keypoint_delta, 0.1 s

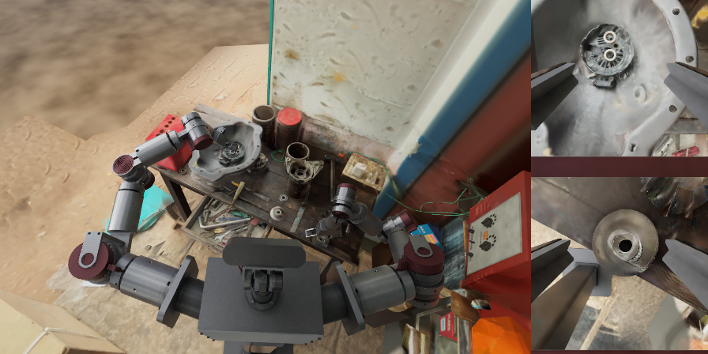R 273 1174 468, 0 99 14, 100 0 3, 82. L -150 956 809, 22 87 43, 89 0 -46, 82. Camera 1208, 2 83 56, 100 -2 0

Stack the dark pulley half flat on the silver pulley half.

R506526500502501500502500499 L500500500504500498496500502
